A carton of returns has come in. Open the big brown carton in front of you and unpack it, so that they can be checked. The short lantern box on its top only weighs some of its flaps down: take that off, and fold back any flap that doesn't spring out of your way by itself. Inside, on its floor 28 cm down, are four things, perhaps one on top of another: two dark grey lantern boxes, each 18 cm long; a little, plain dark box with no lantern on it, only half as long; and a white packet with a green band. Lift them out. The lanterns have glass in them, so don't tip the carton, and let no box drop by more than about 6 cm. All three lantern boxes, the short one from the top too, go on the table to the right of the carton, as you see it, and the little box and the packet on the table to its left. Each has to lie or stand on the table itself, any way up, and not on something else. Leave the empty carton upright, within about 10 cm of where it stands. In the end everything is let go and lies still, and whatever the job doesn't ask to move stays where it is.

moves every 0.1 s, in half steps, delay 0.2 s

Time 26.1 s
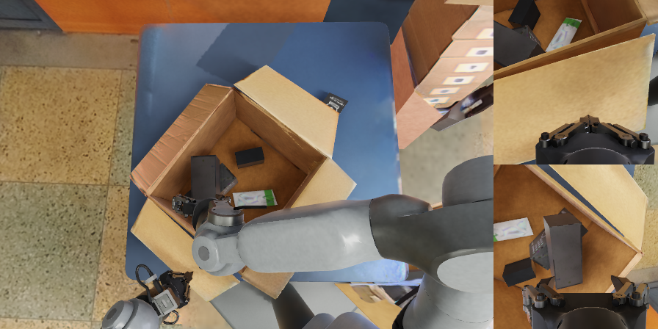C579 R470707271475591534403474499089e559581254 L463734219523595522554507416000e427604140

R483562522482502469500e436578558 L503530502
R478568512478502471500 L476500470
R480566506488500482500 L463488454
R486566503495502492500e464566536 L465488451e491500430
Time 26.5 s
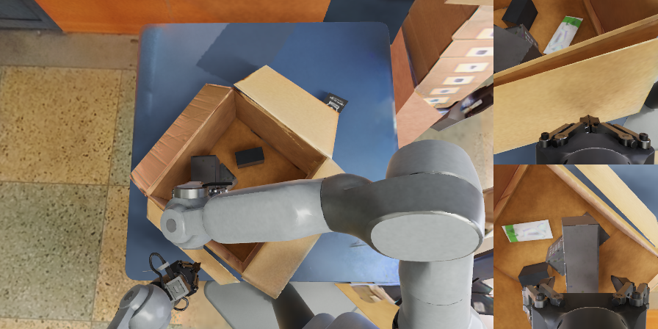C579 R470718275496597524400496499089e549591260 L465742222523595522554507416000e425610147

R498542499e489554538 L465486451e493504426
R499518494 L465484451
L466474456
L466464461
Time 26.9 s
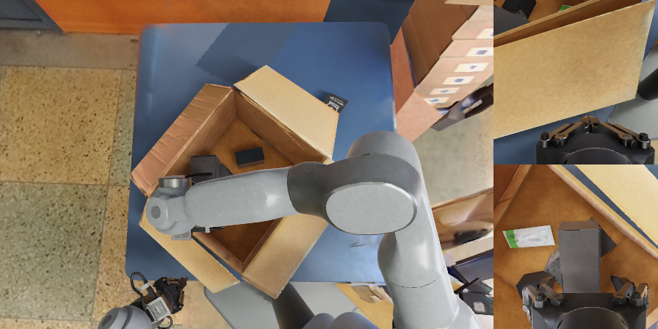C579 R468728275502598520400502499089e542601266 L456739212523595522554506416000e424609133

Re509522523 L471452474500496500500
Re511528527 L476446482499492502500
R499502494 L480438490496490502500
L482432495495490504500e518484462
